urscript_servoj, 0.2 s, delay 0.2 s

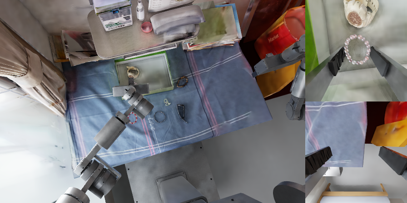R joints 121 -60 -71 -103 9 140 -9, 415 -528 201, 0 -1 -100, 3 -100 1, 96. L joints 47 105 -49 -40 1 74 -46, 553 74 38, 33 -7 -94, -19 -98 0, 49. Camera 225 65 1198, 19 -6 -98, -27 -96 0
servoj([2.1122, -1.0557, -1.2417, -1.7960, 0.1600, 2.4513, -0.1560]) # right
rq_move(1) # right
servoj([0.8236, 1.8304, -0.8572, -0.7033, 0.0153, 1.2975, -0.8109]) # left
rq_move(124) # left

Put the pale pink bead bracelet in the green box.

servoj([0.8210, 1.8041, -0.7784, -0.6969, -0.0492, 1.2742, -0.8482]) # left
rq_move(237) # left
